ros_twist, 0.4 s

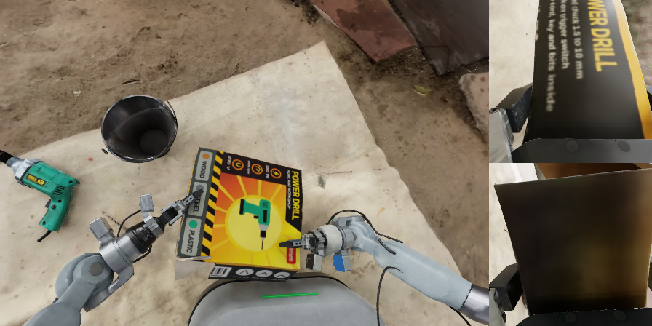R 183 57 254, -1 98 18, 12 -18 98, 101. L 322 247 263, 59 -76 -26, 14 -22 97, 92. Camera 298 201 852, 18 -12 -98, -2 -99 12

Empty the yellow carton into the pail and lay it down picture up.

right_twist: {linear: {x: 0.005, y: -0.112, z: -0.017}, angular: {x: -0.01, y: 0.02, z: 0.00}}
right_gripper: {position: 0.101}
left_twist: {linear: {x: -0.001, y: 0.000, z: -0.003}, angular: {x: 0.00, y: 0.00, z: 0.00}}
left_gripper: {position: 0.052}
